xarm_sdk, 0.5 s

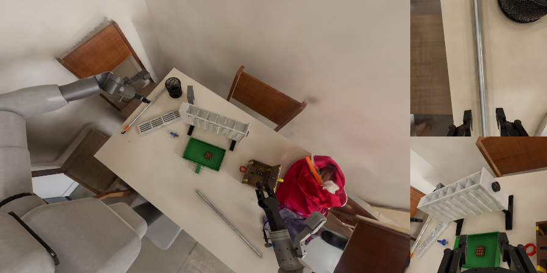R 457 -345 286, 68 66 -32, 40 -71 -58, 39. L 516 375 62, 31 -1 -95, -1 -100 0, 30. Camera 353 -161 871, 22 16 -96, 58 -81 0
right.set_servo_cartesian([456.6, -344.6, 285.5, -118.9, -48.4, -23.7])
right.set_gripper_position(456)
left.set_servo_cartesian([516.0, 374.7, 61.8, 179.7, -18.2, -0.7])
left.set_gripper_position(356)

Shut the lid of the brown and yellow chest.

right.set_servo_cartesian([465.0, -367.8, 271.8, -110.4, -41.8, -34.5])
left.set_gripper_position(351)
